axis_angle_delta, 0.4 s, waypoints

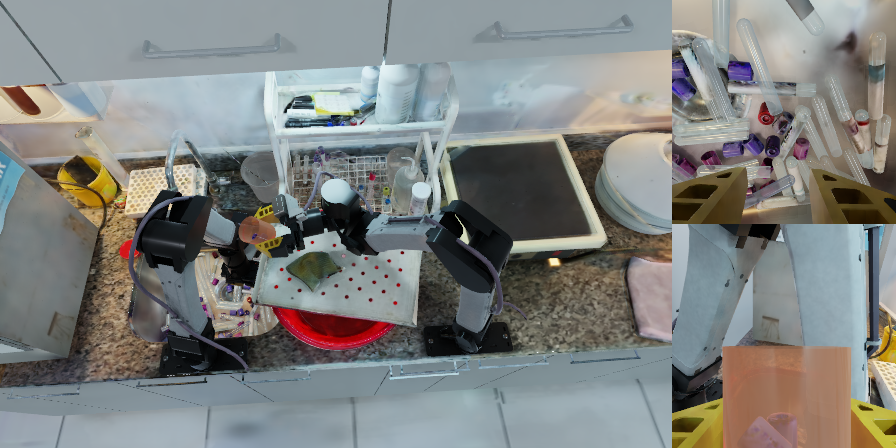R 195 145 235, -17 99 0, 98 17 9, 50. L 219 242 -103, -13 -3 -99, -23 -97 6, 30. Camera -197 -5 967, 48 -1 -88, -6 -100 -2

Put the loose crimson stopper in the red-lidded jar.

right position: 0.0 0.0 0.0; gripper: 3.0
left position: -1.4 0.8 -6.8; rotation: 0.78 0.12 0.62 4.8; gripper: 3.0
